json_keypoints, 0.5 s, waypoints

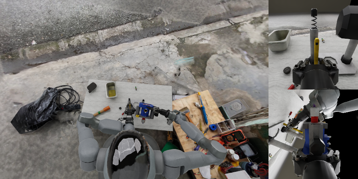R 398 -101 426, 26 96 10, -45 2 89, 81. L 453 54 254, 88 8 -48, 10 -100 0, 34. Camera 61 -6 1553, 39 2 -92, 8 -100 1
{"right": {"points": [367.5, -216.7, 413.7, 421.1, -102.6, 381.1, 375.3, -100.1, 471.1]}, "left": {"points": [348.1, 43.8, 311.2, 455.7, 26.9, 254.1, 450.6, 80.7, 254.0]}}

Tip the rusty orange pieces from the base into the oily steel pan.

{"right": {"points": [335.8, -231.4, 388.6, 383.2, -119.1, 367.5, 376.2, -120.9, 426.6]}, "left": {"points": [348.2, 43.8, 311.3, 454.1, 43.8, 254.1, 452.2, 63.7, 254.1]}}
